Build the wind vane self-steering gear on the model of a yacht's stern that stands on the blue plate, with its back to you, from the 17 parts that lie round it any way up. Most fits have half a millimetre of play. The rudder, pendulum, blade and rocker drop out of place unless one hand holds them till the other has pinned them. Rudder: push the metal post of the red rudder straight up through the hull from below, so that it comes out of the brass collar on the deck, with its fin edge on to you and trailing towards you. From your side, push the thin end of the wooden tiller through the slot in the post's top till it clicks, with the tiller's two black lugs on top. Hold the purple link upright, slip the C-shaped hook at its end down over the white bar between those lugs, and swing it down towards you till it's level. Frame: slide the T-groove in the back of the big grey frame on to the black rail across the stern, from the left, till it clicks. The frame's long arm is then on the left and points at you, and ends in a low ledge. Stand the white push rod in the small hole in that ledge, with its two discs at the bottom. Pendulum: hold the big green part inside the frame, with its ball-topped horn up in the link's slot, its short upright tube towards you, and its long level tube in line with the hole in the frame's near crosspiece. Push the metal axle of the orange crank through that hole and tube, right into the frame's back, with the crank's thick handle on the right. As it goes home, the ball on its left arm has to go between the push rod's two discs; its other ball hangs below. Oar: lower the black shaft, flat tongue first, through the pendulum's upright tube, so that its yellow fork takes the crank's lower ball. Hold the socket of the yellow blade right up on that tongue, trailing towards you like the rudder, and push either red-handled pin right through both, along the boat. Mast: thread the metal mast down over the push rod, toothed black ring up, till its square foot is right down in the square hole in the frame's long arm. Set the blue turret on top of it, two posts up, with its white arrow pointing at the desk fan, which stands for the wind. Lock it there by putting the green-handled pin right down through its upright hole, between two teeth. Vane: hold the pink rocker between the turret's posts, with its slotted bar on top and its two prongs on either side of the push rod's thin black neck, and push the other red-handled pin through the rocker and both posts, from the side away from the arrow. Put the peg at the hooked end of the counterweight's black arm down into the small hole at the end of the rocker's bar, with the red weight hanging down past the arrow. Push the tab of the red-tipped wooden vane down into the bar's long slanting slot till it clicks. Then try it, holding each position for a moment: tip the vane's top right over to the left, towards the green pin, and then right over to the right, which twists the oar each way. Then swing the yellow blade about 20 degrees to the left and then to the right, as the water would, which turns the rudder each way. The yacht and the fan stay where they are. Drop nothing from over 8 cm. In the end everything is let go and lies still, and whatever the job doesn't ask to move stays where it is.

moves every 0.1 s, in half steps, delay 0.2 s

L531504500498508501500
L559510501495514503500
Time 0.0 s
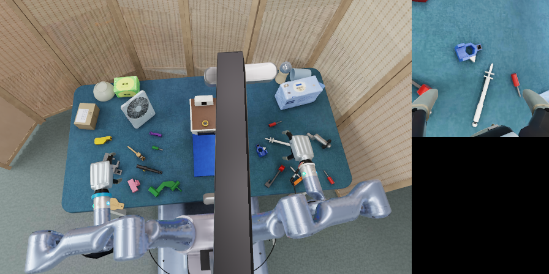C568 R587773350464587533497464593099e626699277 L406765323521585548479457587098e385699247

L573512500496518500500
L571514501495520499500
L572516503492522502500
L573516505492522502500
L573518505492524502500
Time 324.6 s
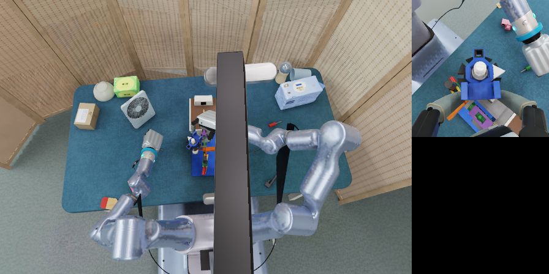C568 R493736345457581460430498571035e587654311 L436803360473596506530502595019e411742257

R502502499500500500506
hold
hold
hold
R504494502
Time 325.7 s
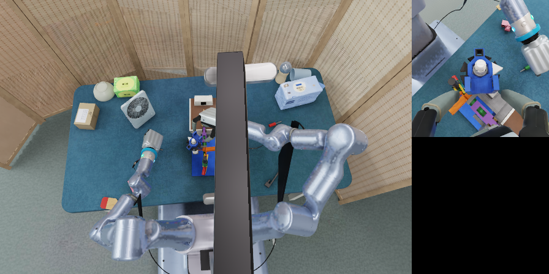C568 R495733346457580459430498571049e590653309 L436803360473596506530502595019e411742257

R508490509
hold
R502498503
hold
hold
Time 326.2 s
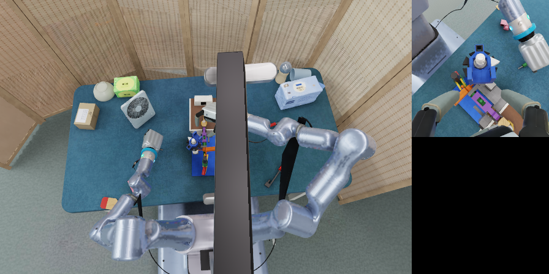C568 R497727349457581460430498571049e595653306 L436803360473596506530502595019e411742257

hold
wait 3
L497514502
L495524503
L495526503500498500500
L498516501
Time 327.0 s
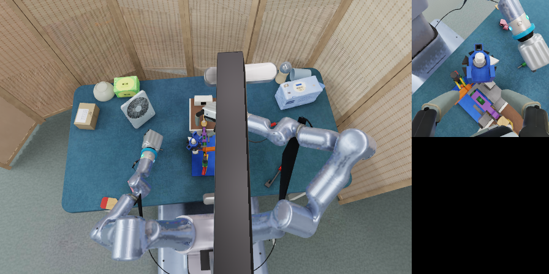C568 R498727349457581460430498571049e595653305 L435805360473596506530502595019e412743257

L498512501
L497512502e499498505
L497514502e499498505
L497510502
L501510502
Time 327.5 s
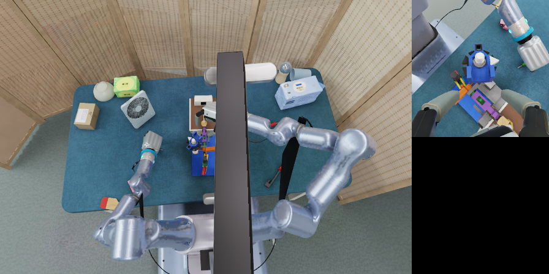C568 R498727349457581460430498571049e595653305 L434809361474596506529502596019e414744256

L501512502
L501508502
L500504500501500497478
L503500501502500499478
L500500500500500500493
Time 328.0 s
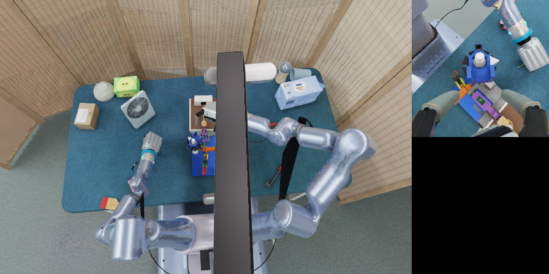C568 R498727349457581460430498571049e595653305 L433811361473596506530502595016e415745257

L502500499500500500493e492496507
L500500500500500500493
hold
hold
hold
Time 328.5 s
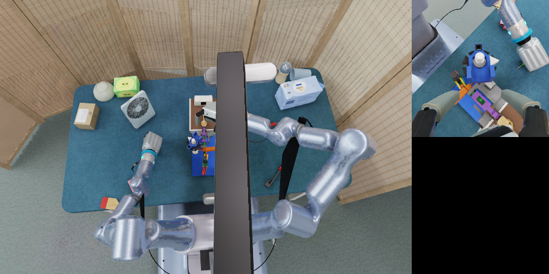C568 R498727349457581460430498571049e595653305 L433811361473596506530502595013e415744257

hold
hold
hold
hold
R522516513504500500500 L500480500
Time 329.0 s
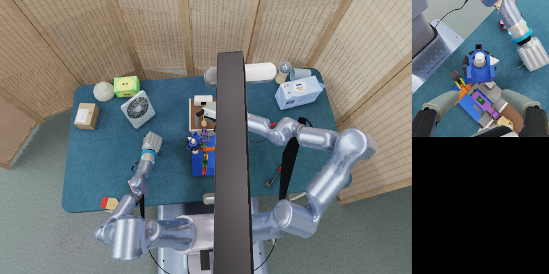C568 R498727349457581460430498571049e595653305 L433811361473596506530502595013e414744257

R543532525509500499500 L500460500
R551540530509500499500 L500450500
R548542525514502501500 L496444498500506504493
R547546523519504500500 L494434494502512508493
R546550521519504500500 L494428494502514508493
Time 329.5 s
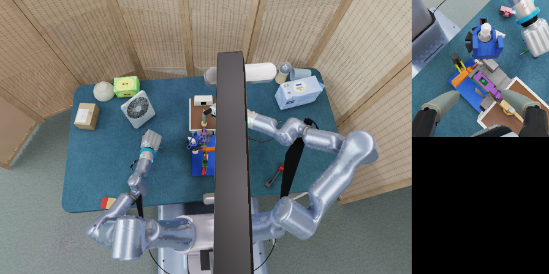C568 R506733354457584466430493571049e603661305 L433804361473596507530502595013e408739259

R525530510510502501500 L495458496500508504493e460456515
R528532511513506499500 L503456493503512510493e465456512
R537538519523508495500 L509442488507520515493
R539546514517510497500 L511436491508522514493
R535544516520510495500 L509442488508522514493
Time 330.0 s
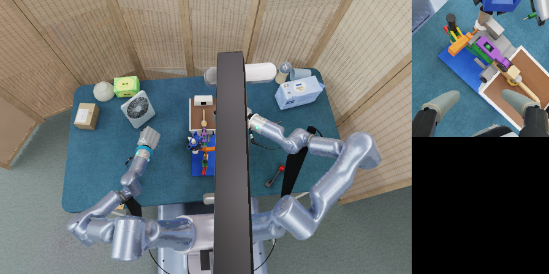C568 R515740360458589481431483571049e607668305 L433791359468594511539502592013e398729261

R541548517524512493500 L517438485509526515493
R529536508514510496500 L514456489507520512493
R527536509514512492496 L512456488510520513493
R535542516524516485500 L517446485515526517493
R542552515520520483495e508568505 L523438484518532517493
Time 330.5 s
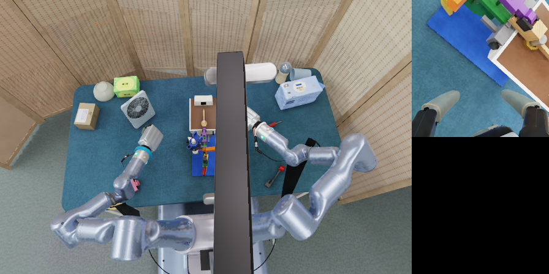C568 R526752365466594505436473572049e610678306 L436775357460587527558501582013e390716260

R539550514517520482500 L521440485518530517493e484458474
R535546516517520482494 L519444486520528518493e490470468
R535548516517520478495 L521446488523530519493
R536548513516520476494 L521450488524528516493
R533546513513518476500 L523452488524526516493
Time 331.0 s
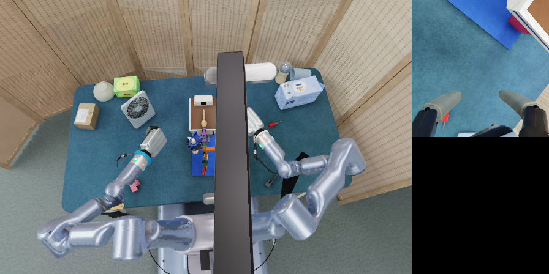C568 R538763371488595529442469576044e609693308 L442760353457574552577500564013e387709253

R532546514512518474495 L527454486525526515493
R533544515511518472500 L528452485527526514493
R530546515508518471500 L531452481528524511493
R532546514508518471500e468560501 L532450480528522511493
R532546514506518471500e468558498 L534450479530522510493
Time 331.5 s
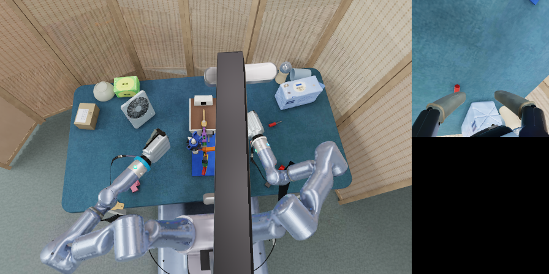C568 R547773376515590541447472580034e604706311 L447748351462555574589500546013e390713241

R533546515503518470500 L536450478531522509493e547552462
R534546517503516470500 L536454478530520507493
R534546517502514468500 L537454480532518506493
R538552517501514467500 L540456481534516505493
R539554518501514467500 L540456481533516504493
